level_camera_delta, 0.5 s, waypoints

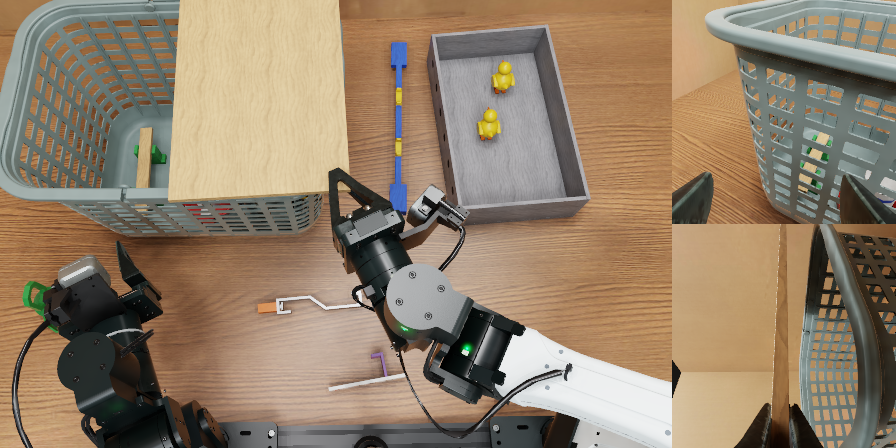R -18 573 257, -43 1 90, 0 100 -1, 7. L -320 669 195, -43 18 89, 90 -2 44, 60. Camera 895, -3 94 34, 100 4 0

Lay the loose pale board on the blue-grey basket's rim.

R492546502500506497493 L500500500500500500501
